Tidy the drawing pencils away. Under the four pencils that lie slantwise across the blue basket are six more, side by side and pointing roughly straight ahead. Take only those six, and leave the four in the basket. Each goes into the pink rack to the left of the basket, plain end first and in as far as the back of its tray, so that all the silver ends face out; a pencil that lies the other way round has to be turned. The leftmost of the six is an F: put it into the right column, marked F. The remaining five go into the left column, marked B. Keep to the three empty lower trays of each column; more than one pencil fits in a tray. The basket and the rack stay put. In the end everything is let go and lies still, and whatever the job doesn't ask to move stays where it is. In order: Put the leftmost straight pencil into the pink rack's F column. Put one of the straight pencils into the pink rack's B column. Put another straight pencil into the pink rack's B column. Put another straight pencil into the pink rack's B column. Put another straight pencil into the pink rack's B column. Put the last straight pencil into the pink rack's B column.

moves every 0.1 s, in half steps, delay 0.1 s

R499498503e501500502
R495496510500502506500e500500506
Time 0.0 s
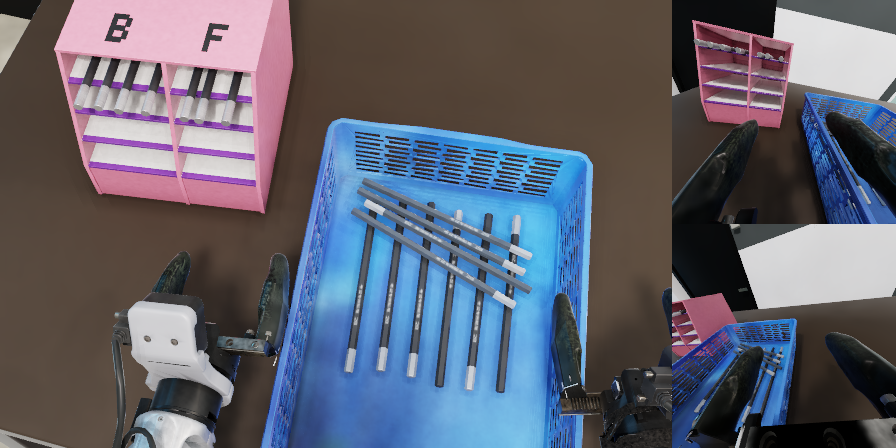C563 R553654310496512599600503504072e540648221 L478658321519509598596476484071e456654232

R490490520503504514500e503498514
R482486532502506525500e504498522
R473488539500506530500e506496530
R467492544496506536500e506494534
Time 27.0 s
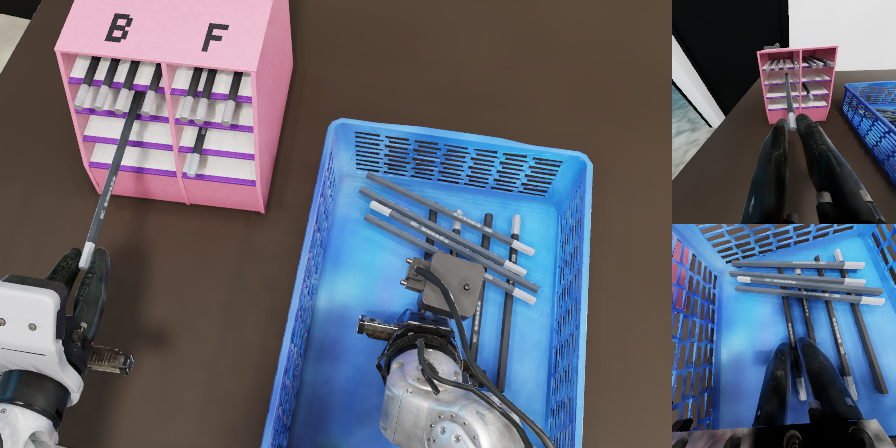C563 R519683317509575565598504482007e538637250 L452651320513520597599500487007e432644232

R493510492496496499494 L508516576489500500494
R495510491496496499494 L505512562492500501494
R495502491 L505514562492500501494
R495492493 L508512569
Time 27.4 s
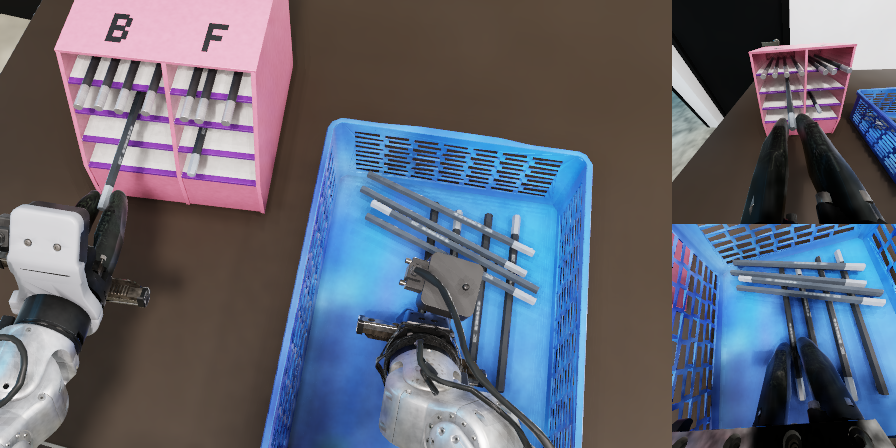C563 R519683317509575566598504483007e538637250 L453653333513524596599500487007e433645246

R496490495 L507508561
R497472499482500504494 L505510556
R501454504468502507494 L505506557
R503446503458502508494 L505506549
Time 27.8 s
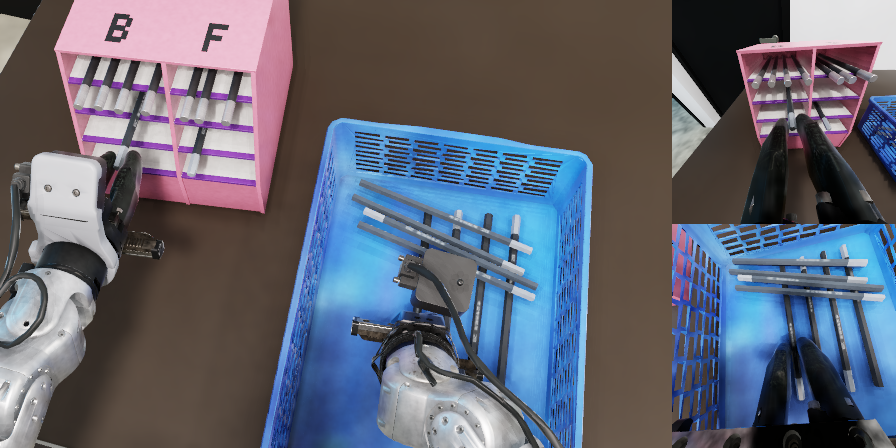C563 R517681316507580560599503485007e538635252 L455654344513526596599499486007e436645255

R503452501453504510494 L502506535
R496472472467504516494 L503502520
R493488445484508521494 L502502512
R487480445502510523494 L503500508
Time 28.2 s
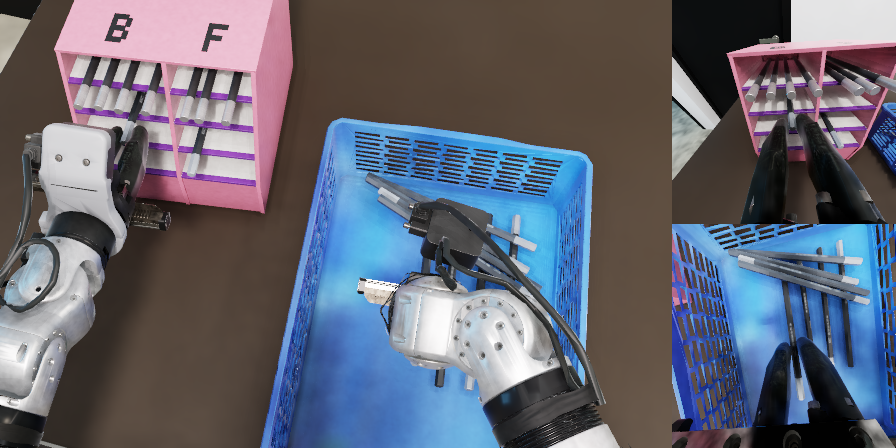C563 R518675313503592539598505482007e537628259 L455655349513525596599499487007e439644261

R482462460510510522494 L504500505
R480450497514516516494 L504500505
R480442526515522512494e469508502 L504500505
R481450543516526509494e459500515 L504500505498500501514
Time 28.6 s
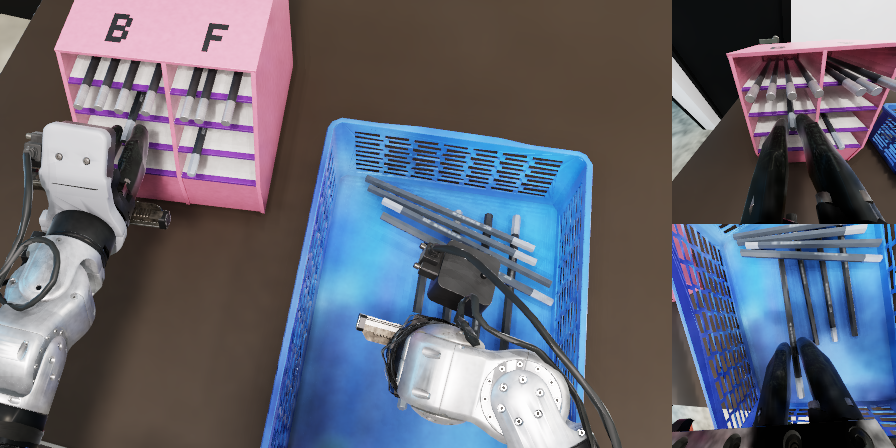C563 R514671306495591541596516476007e539636252 L455655349513525596599499487007e439644261

R487458547518528504494 L503500503498500501508
R498472543522528501494 L503498503
R492478539524526502494 L501490504
R495484529527522505494 L501490496
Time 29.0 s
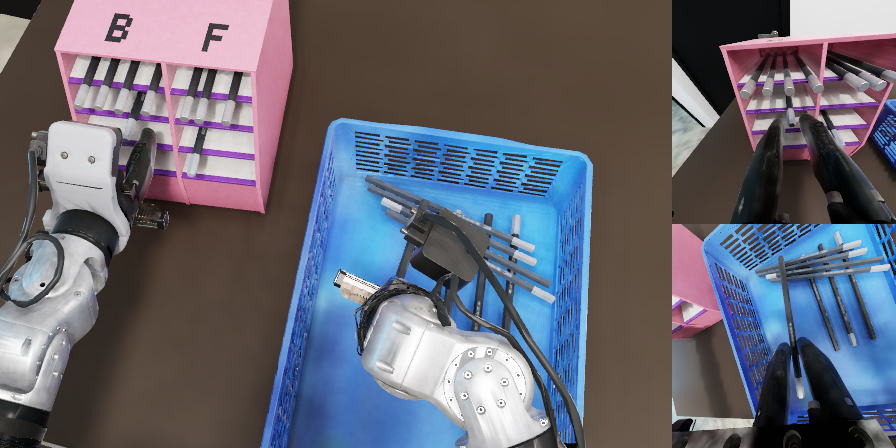C563 R510666313498587550591522465007e533636253 L456656349513528595599500486015e439644261

R493486524529518509494 L497490486
R498484518529514511494 L504488463504502499500
R497482516530512513494 L509486446
R500480511528508513494 L532482440506508492509
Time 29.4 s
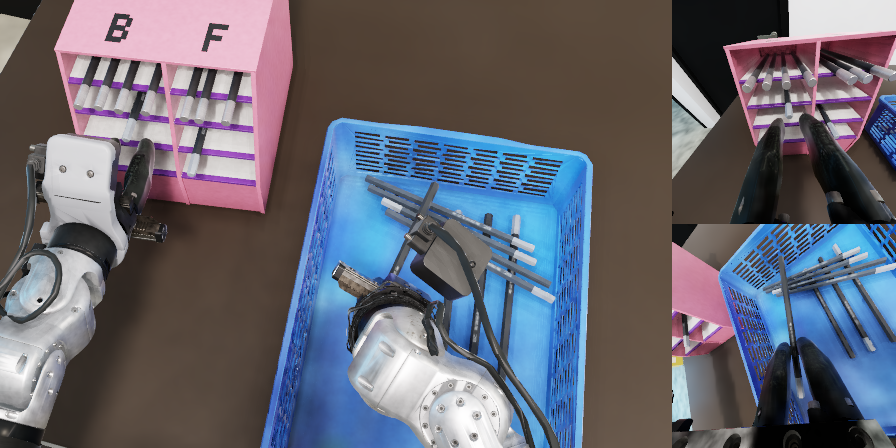C563 R509666316499579562585533460007e531639250 L456656345513527595599501486015e438645258

R503478509526508512494 L552482443507512489509
R503478508523506511494 L555486451507514489506
R503478508519506512494 L561490451506516492500
R506476506517506513494 L565492450506516492500
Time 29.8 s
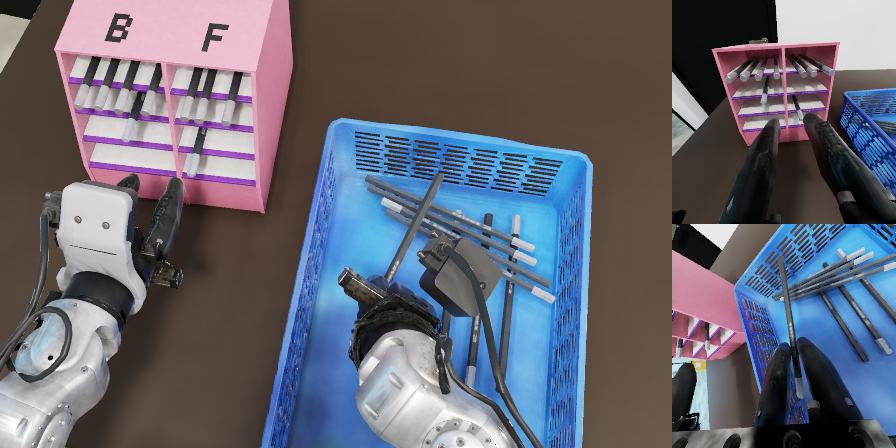C563 R509664316495570572580545461007e532643245 L464654334522523595598496479024e437647249

R506474504517506513494 L570492446505516490500
R506478504514506510494 L550492461504512494500
R506474506514506510494 L549492459502512495500
R508470506513506512494 L553494452502512493500
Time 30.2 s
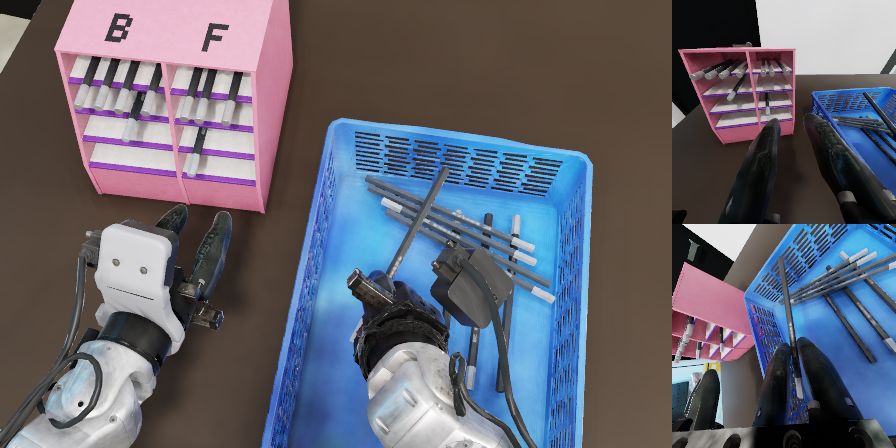C563 R509662317492565576577553463007e533644242 L473653328530520593596493471024e438649245

R508468506514508516494 L564494441501516491500
R506474504511506513494 L549494457502512493500
R503482503507504508494e508500497 L527494475501506497500e504502488
R501476504508504510494 L532496470501508496500
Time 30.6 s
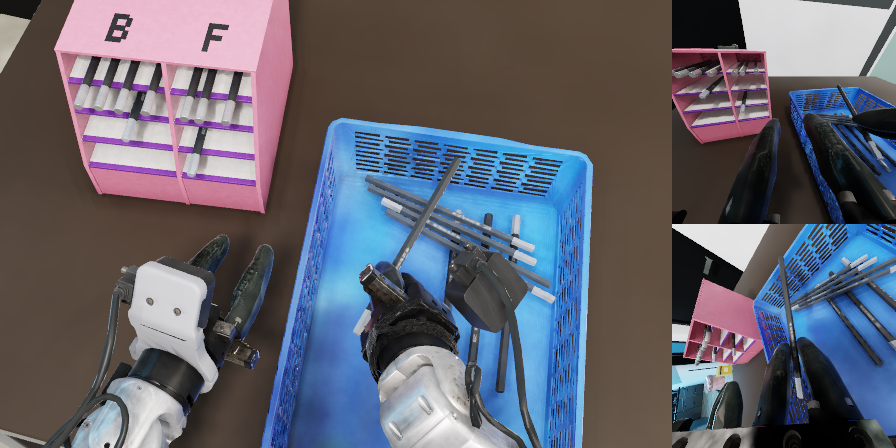C563 R510659317491560580572559464007e533645241 L482652320537518591593489465024e439649241

R499468504509504514494 L548496451500512494500
R498460507510504518494 L558494441499516492500
R500466506509506514494 L547492454500512494500
R499476504505504509494e503498501 L527496474501508496500e503500490
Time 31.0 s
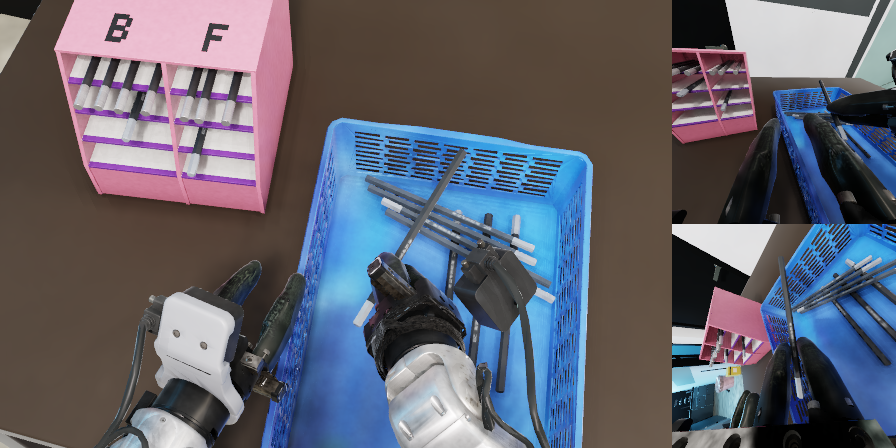C563 R511656318489556582567565465007e534644241 L489651313543516589590487459024e440650238

R497476503505504509494 L527498474499508496500
R497474503505502509494 L529498468497508497500
R495470504506502511494 L532496463497508497500
R498472505506502511494 L529498467497508497500
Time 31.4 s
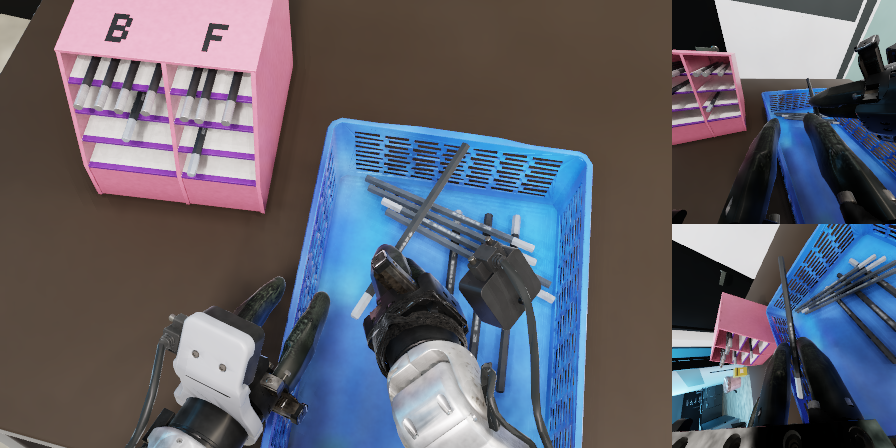C563 R510653318487555583563569465007e533644241 L494649309547515587588485455024e441650237

R498474505505504509494 L524500472497508497500
R497476503505502507494 L521500476497506497500
R497478503505502507494 L518502479497504497500
R499482503504502505494e506496504 L514502485e500500494
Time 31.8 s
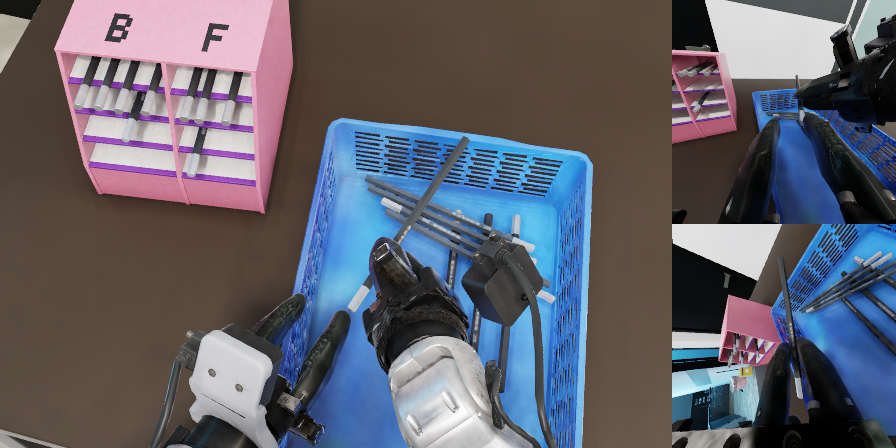C563 R510651319486553583560571465007e533644242 L498648306550515585586484452024e441650236

R499482503504502505494 L512502485
R497482503 L513500483499504496500
R495480504504500505494 L516498479499506496500
R497482503 L513500483497504497500
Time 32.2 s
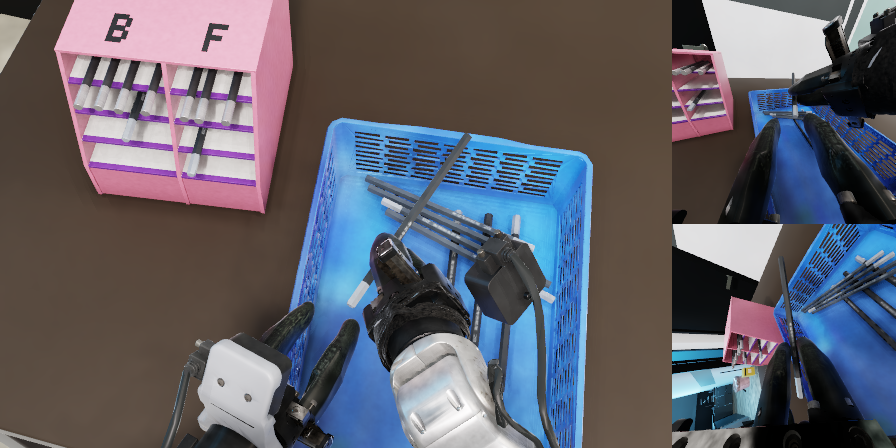C563 R510650319485553584559573465007e534644242 L499649304551515585586484451024e442650236

R499486503 L509500488
R501488502 L506502492
R501488502 L504502492
R501488502 L504502492
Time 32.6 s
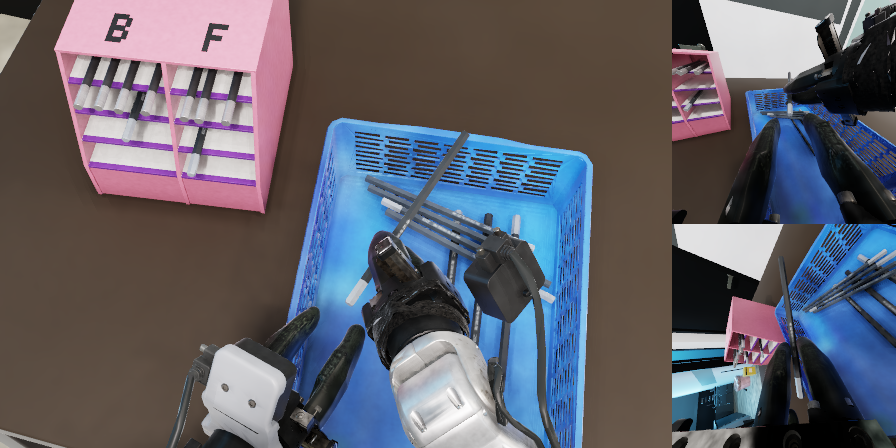C563 R509649319485553584559573465007e534644242 L500648303552515584585484451024e442650235

R501488502 L504502492
R501490502 L504502494
R500494500 L503502497
L501502497
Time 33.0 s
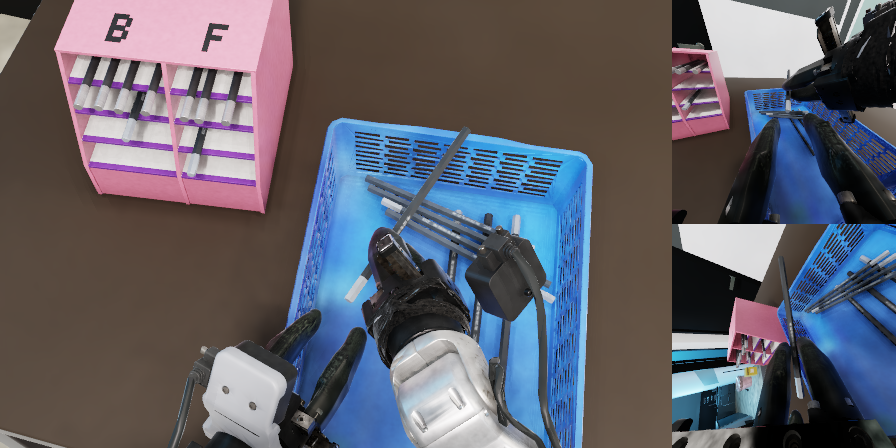C563 R509648319485551584558574466007e534644242 L500648303552515584585483450024e442650235

hold
hold
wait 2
L505500515505506496500
L509500531511512494500
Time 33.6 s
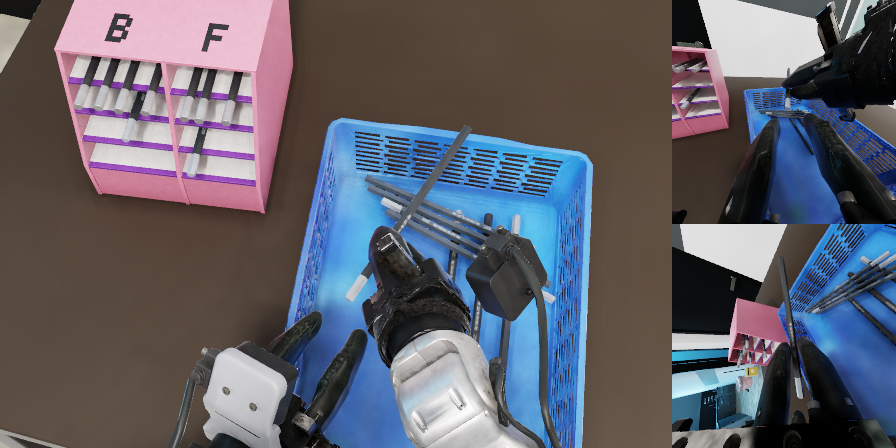C563 R509648319485551585558574466007e534644243 L501648303554514583584482449024e442650236

L510500541509510497500
L512502540
L513502530
L508504523
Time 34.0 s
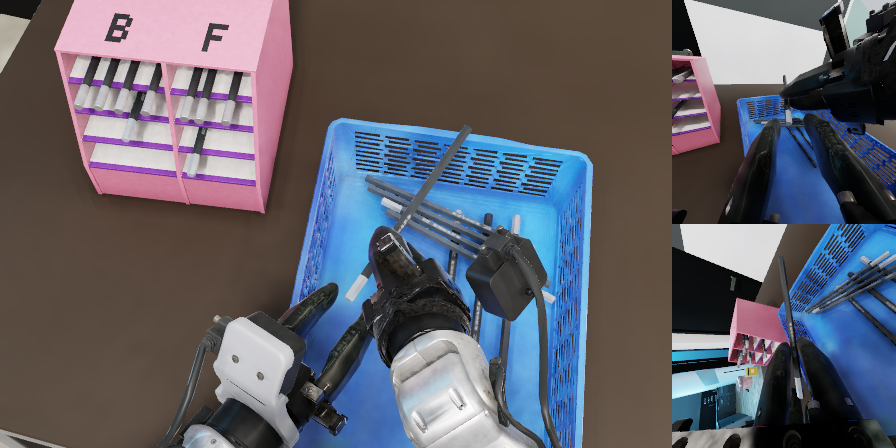C563 R509648319485551585558574466007e534644243 L503648308558509581581482444024e443651240

L503504516
L500502513
L499502509500498500476
L498500507500498500476
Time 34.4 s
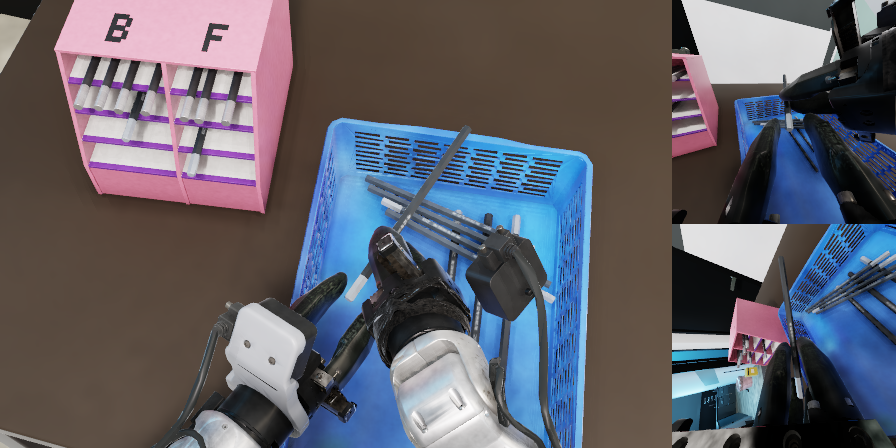C563 R509648319485551585558574466007e534644243 L504648310558510581581482444017e445652242

L499498504500498500489
L501498504500500500494
R498500501500500500514 L501498504500500500494
R498500501500500500513 L499498503500500500494
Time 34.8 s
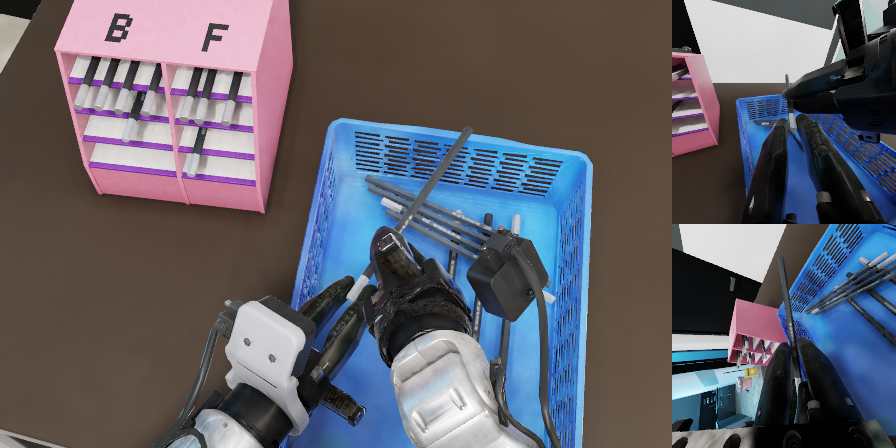C563 R510648319485551585558574465008e534644242 L504649311557511581582482445007e445652242

R502496493500500500509 L492498501
R507492489 L484500497501496502494
R516484479499500496500 L462504488503494503494
R522482473498498494500 L443506482504490505494
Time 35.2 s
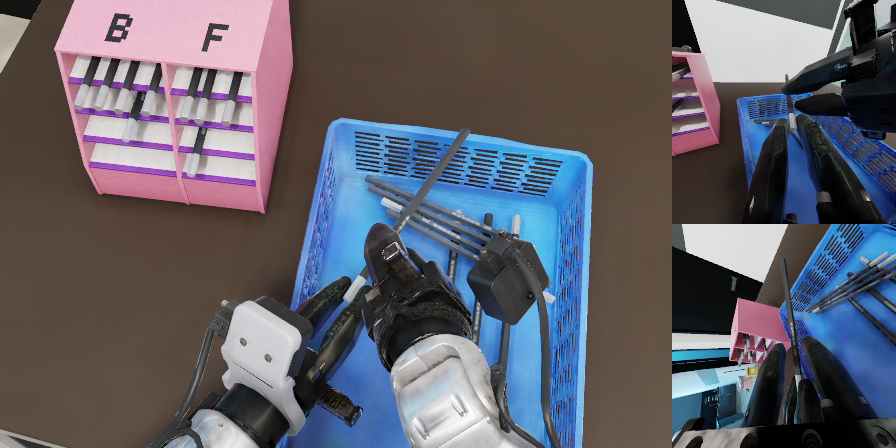C563 R510647318485551585558574466019e534644242 L503649310557512581582482445007e444651241

R524498477495496487500 L428500477506486504494
R521516486491492480500 L426494475506486504494
R515520495491494482500 L445492483506490504494
R515530499490492478500 L445492483506490506494
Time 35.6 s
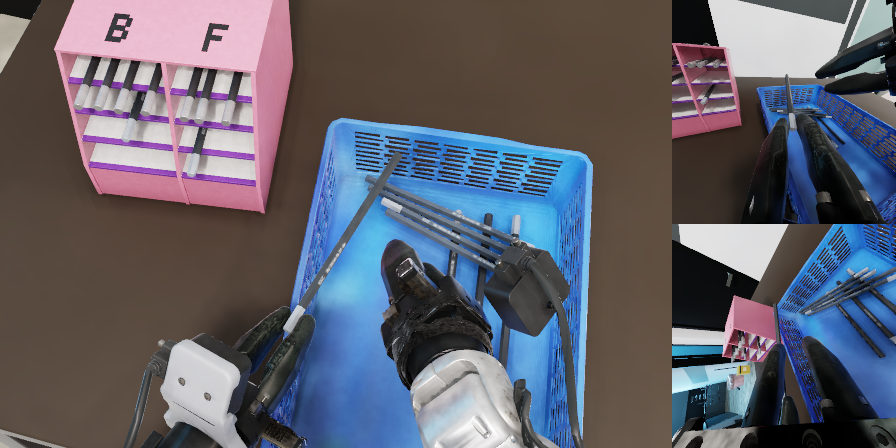C563 R513647314486555582566567466019e538644241 L490652305550514586586484452007e436647231

R515540501488490472500 L436496476505488507494
R513534502489492476500 L444496479505490507494
R513536502489492476500 L443492482505490507494
R518540502490490472500 L434492481503488509494
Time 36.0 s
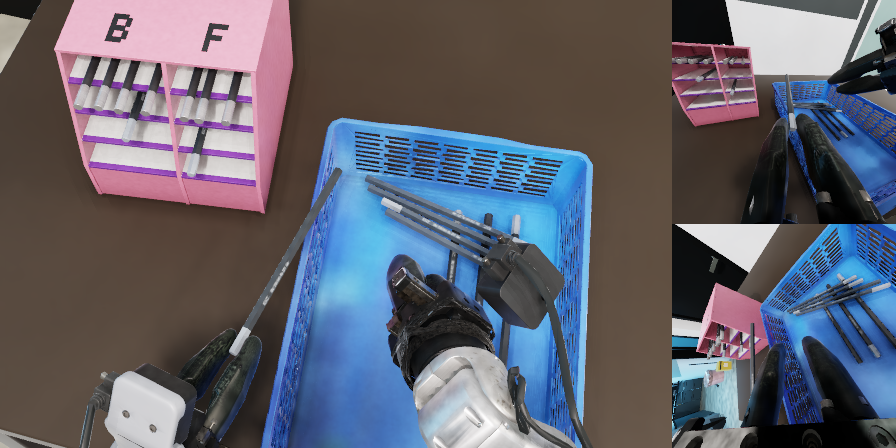C563 R514652314489561578575557467019e540642242 L481652302545515588589487457007e433642224

R518532504491492475500 L445496481503490508494
R520534503491492474500 L441492489505488507494
R522538503489490470500 L431494490503486508494
R522532503491494475500 L440498492500488506494
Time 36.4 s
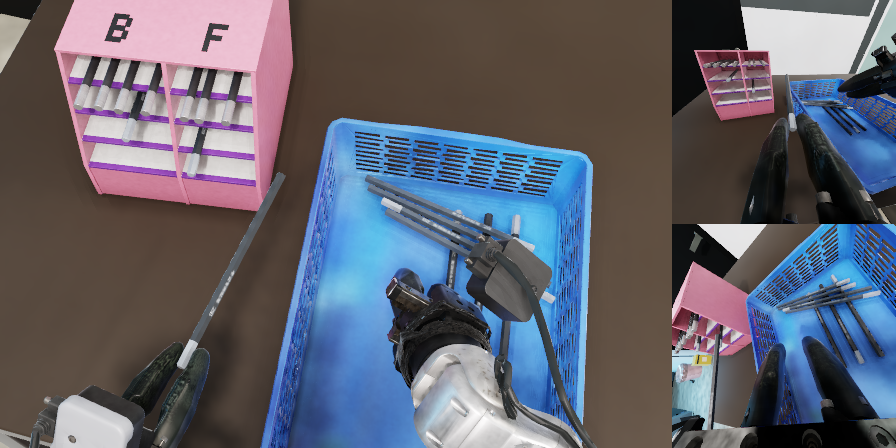C563 R516658314493567574585543470019e542641244 L471652298538516591593491463007e430636218

R522532503491494474500 L437496501502486506494
R524534502490492472500 L426498507502484506494
R522528503491492475500 L436502506500486506494
R523528500491494475500 L438500511500486506494
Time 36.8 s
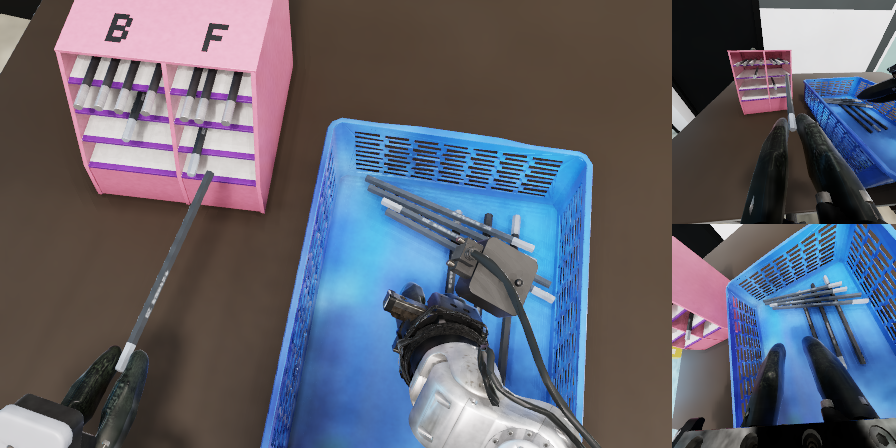C563 R518664314498571570592528474019e543639245 L460651299530516594595494471007e429632215

R522526503491494475500 L440500515500484506494
R525526504491494475500 L436502516500484506494
R520516503494496483500 L455502512500488506494
R520512503497498484500 L464500511500492506494
